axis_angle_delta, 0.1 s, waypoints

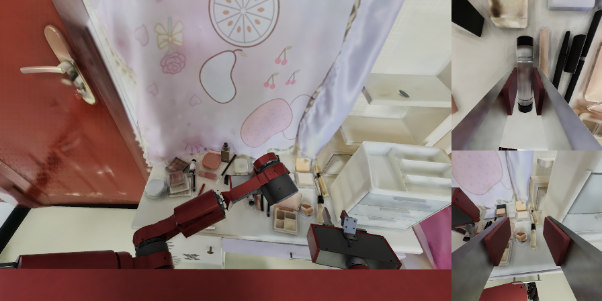R 331 -289 167, 89 -17 -42, -18 -98 0, 40. L 471 -91 27, 24 2 -97, 7 -100 0, 17. Base. Head 0 50. Camera 95 0 708, 65 0 -76, 0 -100 0

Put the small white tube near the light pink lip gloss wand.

right position: 0.0 0.0 0.0; rotation: 0.30 -0.89 -0.34 0.3
left position: 0.0 0.2 -1.2; rotation: 0.69 0.53 0.49 0.8; gripper: 3.0
base: 0.0 0.0 0.0
head: 0.0 -0.3
